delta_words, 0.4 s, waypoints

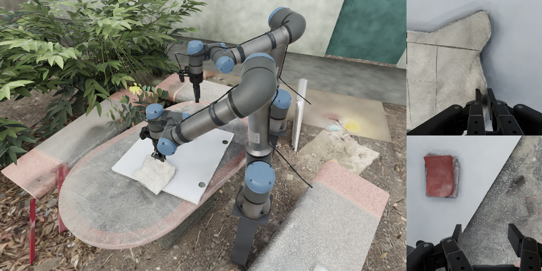R -37 771 1159, 0 100 1, -12 -1 99, 61. L -204 913 820, 1 100 0, 51 0 86, 9. Camera 982, 0 67 74, 100 0 0

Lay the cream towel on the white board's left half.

R right 0 open 1 L right 57 down 20 away 54 tipaway 0 close 9
